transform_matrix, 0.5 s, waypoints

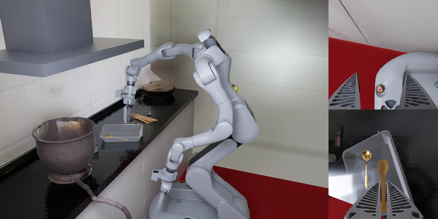R 516 -88 91, 7 30 -95, -11 -95 -30, 13. L 230 233 -285, 26 1 -97, 0 -100 -1, 119. Base. Camera -45 1648 832, 16 -93 -34, -99 -17 0
right matrix: 0.992 -0.106 0.069 0.516 -0.122 -0.947 0.298 -0.088 0.033 -0.304 -0.952 0.091; gripper: 0.013
left matrix: 0.965 -0.001 0.261 0.230 -0.003 -1.000 0.007 0.233 0.261 -0.007 -0.965 -0.285; gripper: 0.119
base: 0.000 0.000 0.000

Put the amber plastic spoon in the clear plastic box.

right matrix: 0.992 -0.105 0.067 0.518 -0.121 -0.947 0.298 -0.083 0.033 -0.304 -0.952 0.075; gripper: 0.000
left matrix: 0.964 -0.001 0.265 0.230 -0.003 -1.000 0.007 0.233 0.265 -0.007 -0.964 -0.285
base: -0.001 0.000 -0.001
